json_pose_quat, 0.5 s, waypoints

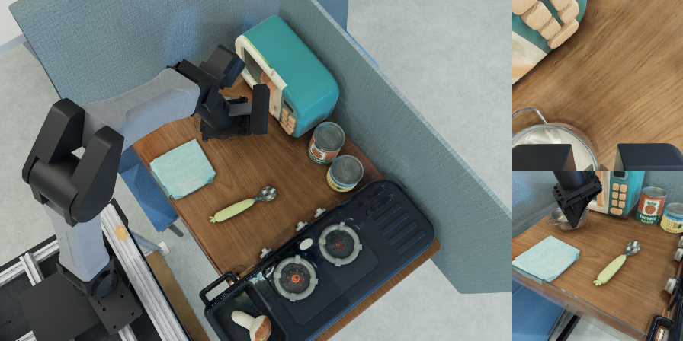R 366 113 32, 27 -21 -94, -64 -77 -1, 6. Camera 226 -214 889, 17 24 -95, 81 -59 0
{"arm": {"position": [0.366, 0.113, 0.032], "rotation": [0.055, 0.925, -0.338, 0.164], "gripper": 0.006}}

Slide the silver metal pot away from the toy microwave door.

{"arm": {"position": [0.354, 0.109, 0.028], "rotation": [0.064, 0.932, -0.323, 0.155], "gripper": 0.000}}
